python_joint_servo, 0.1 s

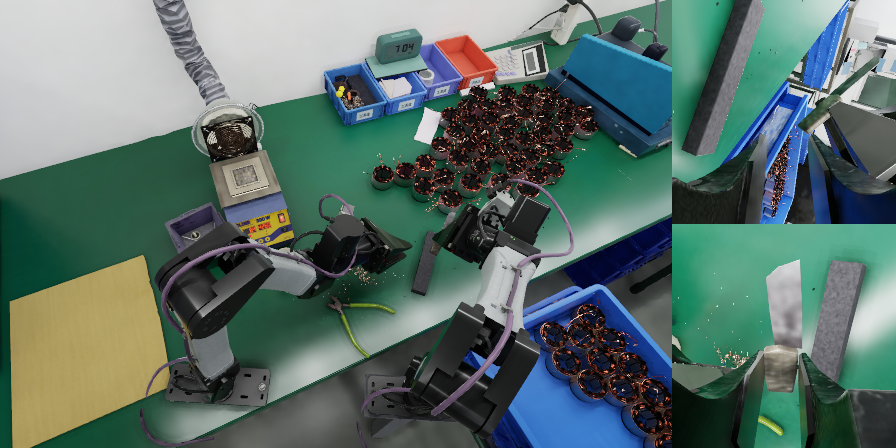R joints -30 74 47 -26 -39 3, 303 -249 127, 72 30 -63, -11 -84 -53, 24. L joints -45 100 39 39 7 -89, 283 -163 104, 56 -74 -37, 26 -28 93, 29. Camera -134 -24 852, 53 1 -85, 5 -100 2
right.servo_j([-0.518, 1.287, 0.820, -0.461, -0.673, 0.056])
right.gripper.move(0.024)
left.servo_j([-0.780, 1.745, 0.673, 0.684, 0.127, -1.559])
left.gripper.move(0.029)

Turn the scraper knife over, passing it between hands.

right.servo_j([-0.562, 1.270, 0.679, -0.140, -0.864, 0.343])
right.gripper.move(0.000)
left.servo_j([-0.697, 1.746, 0.676, 0.778, 0.296, -1.524])
left.gripper.move(0.033)
